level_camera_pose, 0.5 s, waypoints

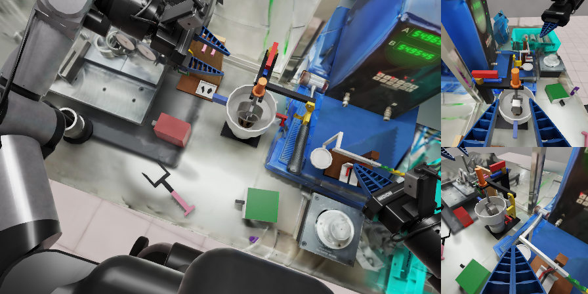R 325 591 113, -38 52 76, 91 5 42, 0. L 33 545 327, 88 41 -26, -28 0 -96, 45. Camera 882, 6 96 26, 100 -6 0
R581648278462552576591505542000 L508636332588541474472500404045

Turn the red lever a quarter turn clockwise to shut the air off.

R553645319459558570587502550000 L508636332588541475472500404044
